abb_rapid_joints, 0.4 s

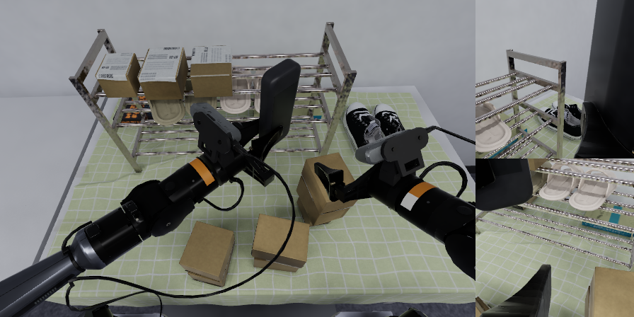R joints 27 50 -59 -2 38 5, 260 -172 369, 81 39 -44, 42 -91 -3, 99. L joints -52 75 -66 -1 -7 1, 288 -36 423, 64 -76 1, -76 -65 0, 24. Camera -5 7 749, 58 3 -82, 0 -100 -3
T_ROB_R: MoveAbsJ [27.1,49.7,-58.7,-2.1,38.1,4.8], vmax, fine, tool0;
T_ROB_R: g_MoveTo 99.2;
T_ROB_L: MoveAbsJ [-51.5,75.3,-65.8,-1.0,-7.0,1.3], vmax, fine, tool0;
T_ROB_L: g_MoveTo 24.0;

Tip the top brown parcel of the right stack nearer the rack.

T_ROB_R: MoveAbsJ [23.8,55.0,-59.9,-4.0,47.5,7.9], vmax, fine, tool0;
T_ROB_R: g_MoveTo 99.8;
T_ROB_L: MoveAbsJ [-45.5,67.3,-59.0,-2.4,-4.5,2.6], vmax, fine, tool0;
T_ROB_L: g_MoveTo 0.0;
